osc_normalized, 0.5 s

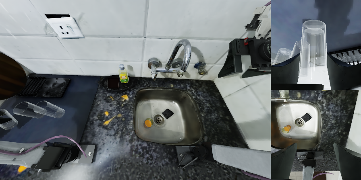R 274 -356 297, 43 0 -90, 0 -100 0, 87. L 151 671 87, 10 -12 -99, 54 84 -5, 54. Camera 53 2 543, 51 1 -86, 1 -100 0

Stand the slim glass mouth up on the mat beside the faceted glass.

[0.000, 0.000, 0.000, 0.000, 0.000, 0.000, -1.00, 0.215, 0.044, -0.042, -0.160, -0.389, 0.294, 0.69]
